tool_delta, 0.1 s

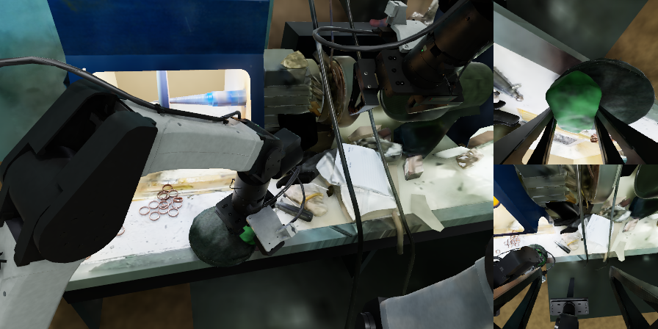R 234 226 404, -7 88 46, 99 0 15, 98. L 33 507 375, -3 98 20, -74 11 -66, 53. Camera 549, 6 67 74, 100 -9 0

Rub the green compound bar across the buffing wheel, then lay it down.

R500500500 L487519497492506495496
